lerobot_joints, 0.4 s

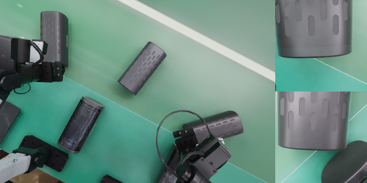R joints -16 92 68 -51 9 26, 319 -298 118, 20 -22 -96, -68 -73 3, 98. L joints 16 92 66 -48 -3 -10, 324 283 112, 25 12 -96, 44 -90 0, 97. Camera 375 -45 715, 4 0 -100, 46 -89 2
{"right_j1.pos": -15.6, "right_j2.pos": 92.3, "right_j3.pos": 67.7, "right_j4.pos": -50.9, "right_j5.pos": 9.2, "right_j6.pos": 25.8, "right_grip.pos": 99, "left_j1.pos": 16.2, "left_j2.pos": 91.7, "left_j3.pos": 65.8, "left_j4.pos": -48.4, "left_j5.pos": -2.8, "left_j6.pos": -9.6, "left_grip.pos": 99}

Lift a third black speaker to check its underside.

{"right_j1.pos": -15.1, "right_j2.pos": 92.6, "right_j3.pos": 68.2, "right_j4.pos": -47.9, "right_j5.pos": 10.6, "right_j6.pos": 28.7, "right_grip.pos": 100, "left_j1.pos": 16.5, "left_j2.pos": 92.0, "left_j3.pos": 67.6, "left_j4.pos": -45.9, "left_j5.pos": -4.6, "left_j6.pos": -12.5, "left_grip.pos": 100}
